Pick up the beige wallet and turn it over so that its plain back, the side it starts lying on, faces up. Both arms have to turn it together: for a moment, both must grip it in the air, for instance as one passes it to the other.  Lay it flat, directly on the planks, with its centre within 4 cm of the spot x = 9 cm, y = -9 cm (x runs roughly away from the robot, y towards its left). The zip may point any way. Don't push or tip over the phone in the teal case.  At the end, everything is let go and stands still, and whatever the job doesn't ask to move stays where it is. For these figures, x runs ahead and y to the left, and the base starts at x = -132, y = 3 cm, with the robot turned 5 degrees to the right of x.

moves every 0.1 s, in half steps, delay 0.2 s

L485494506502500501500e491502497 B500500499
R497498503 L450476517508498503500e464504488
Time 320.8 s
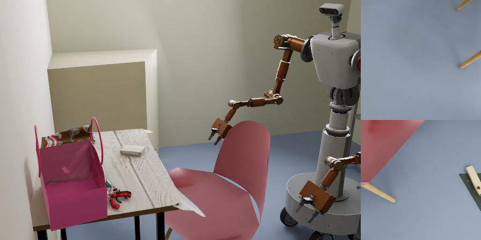C520 R556753824445580476465503594084e673693875 L644761622445580478466503594084e762692662 E500531

R497498503 L403450536514496507500e429508480
L360418555522496510500e393508471
L335390574526498509500e364500465
L324360587529500508500e342488462
L327336596528500505500e329472462
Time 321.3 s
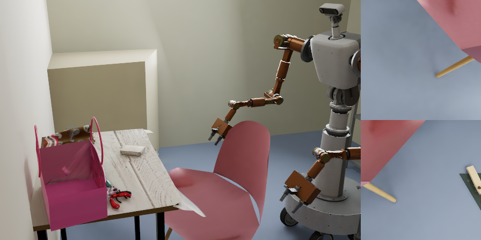C520 R556753823445580476465503593084e673693875 L618746635442581490462484591084e742691658 E500531

L343318598524502504500e326456465
L367308596521504501500e330440466
L396312587517504500500e344426469
L421316574511506498500e357418474
L448336558506504496500e378418479
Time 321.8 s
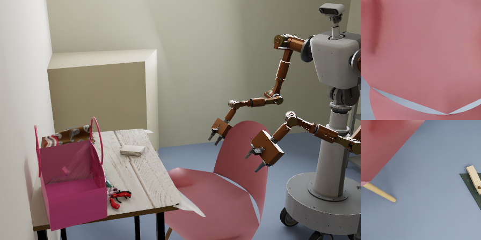C520 R556753823445580476465503593084e674693875 L580696665442580513464461585084e699678650 E500531

L466366543501502496500e407426482
L479398529e432440487
L489440513e463464491
L494478500e485484495
L498498493
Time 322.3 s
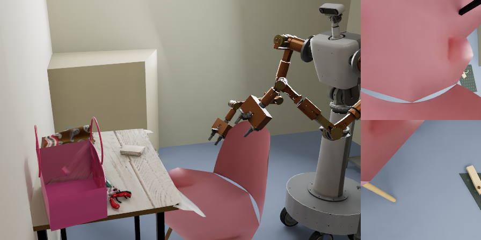C520 R556753824445580476465503594084e674693875 L573668675444581516465460585084e678665646 E500531

L498500493
L498500493
L498502493
L498502493
hold
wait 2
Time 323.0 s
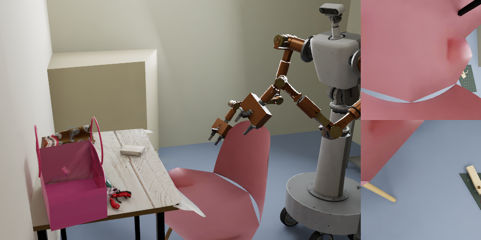C520 R556753824445580476465503594084e673693876 L573668674444581515465460585084e677663646 E500531

hold
R486472485494500506500e494500504
R456400444480498521500e479498518
R437310396462494538500e458496536
R453238355446488545500e444492551
R506208335437478542500e435486558
R567214337434468532500e437482561
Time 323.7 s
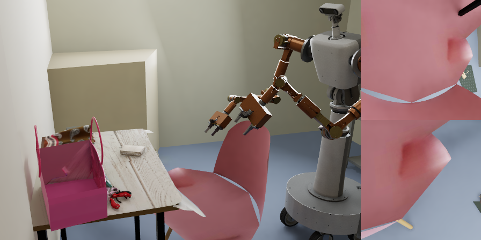C520 R547717803431557455459520589084e666692882 L573668674444582515465460585084e677663646 E500531

R613258363440464521500e442480556
R621320400454466512500e455482546
R587398445475476504500e471488528
R534462482491490501500e488494511
R505494498
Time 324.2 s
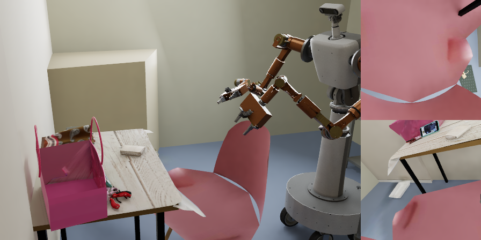C520 R570661772442515420433547557084e654688893 L573668674444582515465460585084e677663646 E500531

hold
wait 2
B505500498
B510501497
B515501496
B518502496
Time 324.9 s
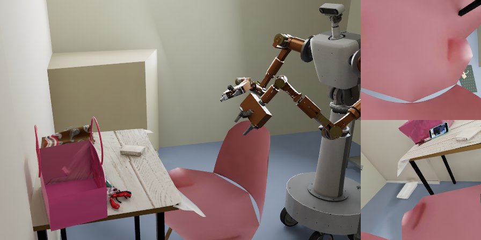C520 R570660771443514419432547556084e652688894 L573668674444582515465460585084e675663645 E500531

B519502495
B519502495
B519502495
B519503495
B519503495
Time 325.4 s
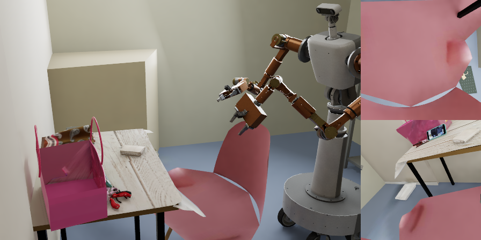C520 R564660771442514420433547557084e648688893 L566668674444582516466460585084e669663644 E500531

B518503495
B518503495
B518503495
B519503495
B519503495
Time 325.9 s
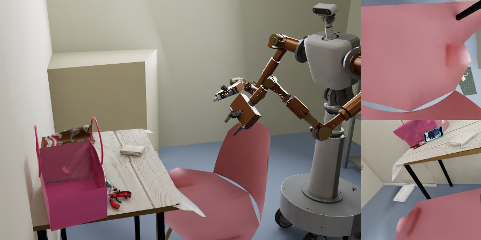C520 R559660771441514421434547558084e644688892 L560668674444582516467460586084e662663642 E500531

B519503495
B519503495
B519503495
B519503495
B519502495
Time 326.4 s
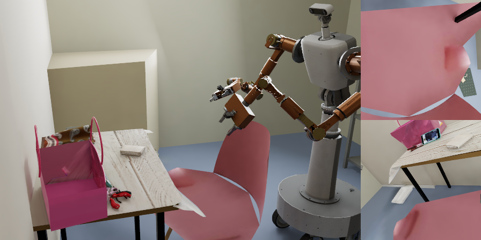C520 R553660770440514422435547559084e639688890 L552668673445582517468460586084e654663641 E500531

B519502495
B518502495
B518503495
B518503494
B519503494
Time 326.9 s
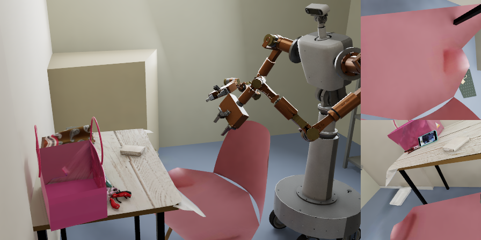C520 R547660770439514422435547560084e636688889 L546668673445582518469460586084e648663640 E500531

B519503495
B519503495
B519503495
B519503495
B519503495
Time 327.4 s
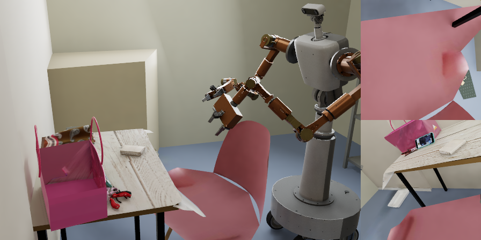C520 R542660770438514423436547560084e631688888 L539668673445582518470460587084e640663638 E500531

B519503495
B518503495
B518503495
B518503495
B519502495
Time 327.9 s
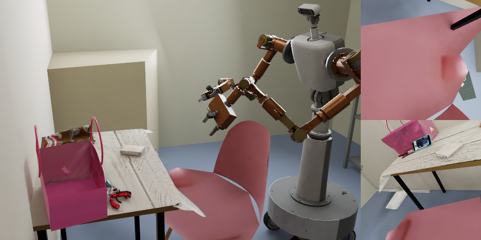C520 R536660770437514424437547561084e627688887 L532668673445582519471460587084e632663637 E500531

B519502495
B519502495
B519503495
B519503495
B519503495
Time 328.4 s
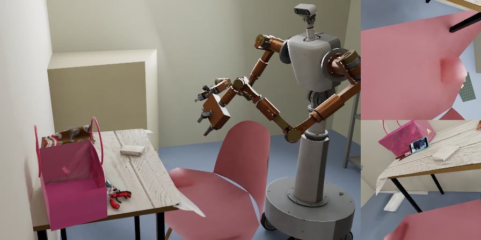C520 R531660770436514424437547562084e623688886 L525668673446582520472460587084e626663636 E500531

B519503495
B518502495
B518502495
B518502495
B519502494
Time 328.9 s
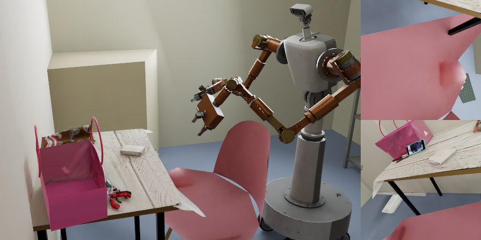C520 R525660770435514425438547563084e619688885 L519668673446582520473460588084e618663635 E500531

B519502494
B519502495
B519502495
B519502495
B519502495
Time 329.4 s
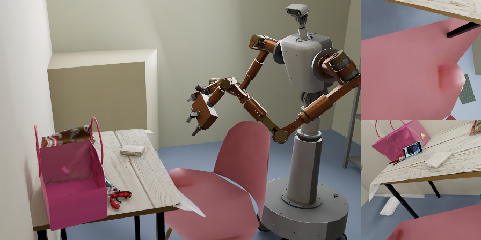C520 R519660771434514426439547564084e614688884 L511668674446582521475460588084e610663634 E500531

B519502495
B519502495
B519502495
B518502495
B518502495
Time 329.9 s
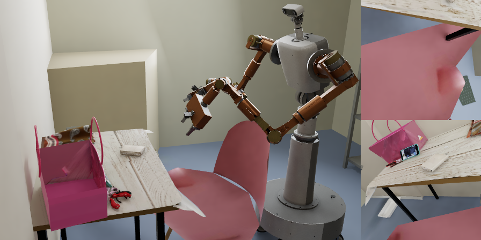C520 R514660771433514427440547564084e610688883 L505668674446582522475460588084e604663633 E500531

B518502495
B519502495
B519501495
B519501495
B519501495
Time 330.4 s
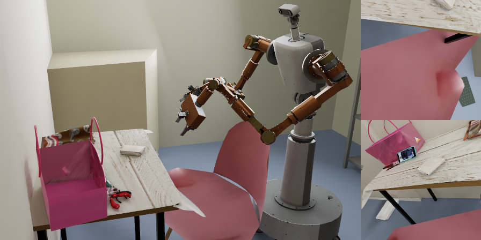C520 R508660771432514428441547565084e606688882 L498668674447582522477460589084e597663632 E500531

B519501495
B519501495
B519501495
B519501495
B519501495
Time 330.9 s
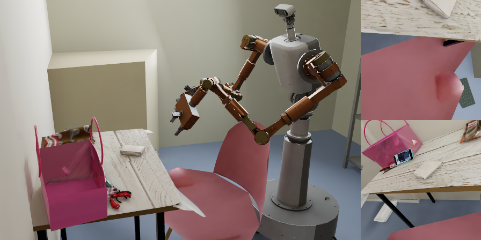C520 R502660771432514428441547566084e602688881 L491668675447582523478460589084e589663631 E500531

B519501495
B519500495
B519500494
B519500495
B519501495
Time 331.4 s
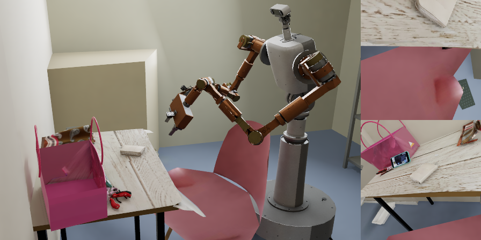C520 R497660772431514429442547566084e597688880 L485668675447582524479460589084e582663631 E500531

B519501495
B519501495
B519501495
B519501495
B519501495
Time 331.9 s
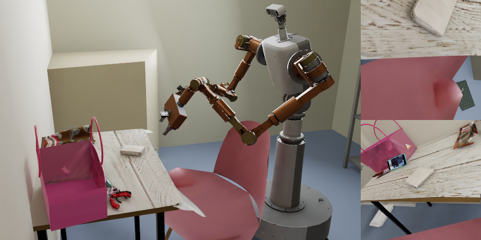C520 R491660772430514430443547567084e593688879 L478668676447582524480460590084e575663630 E500531

B519500495
B519500495
B519500495
B519501494
B519501495
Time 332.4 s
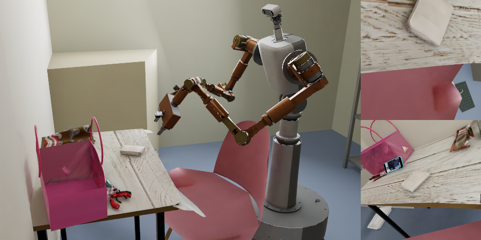C520 R485660773429514431444547568084e588688879 L471668677448582525481460590084e567663630 E500531

B519501495
B519501495
B519501495
B519501495
B518501495
